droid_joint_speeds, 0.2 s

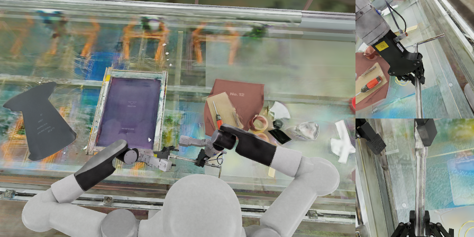R joints 105 40 -109 -108 79 58 29, 330 -39 139, -11 33 -94, 97 -18 -17, 14. L joints -61 74 70 -126 -29 13 -43, 331 74 186, 18 -75 -64, -89 15 -42, 63. Camera 23 53 1254, 43 1 -90, 6 -100 1

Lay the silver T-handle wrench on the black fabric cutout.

[0.00, 0.00, 0.00, 0.00, 0.00, 0.00, 0.00, 1.00, 0.00, 0.01, -0.01, -0.05, 0.00, 0.03, -0.01, 0.09]
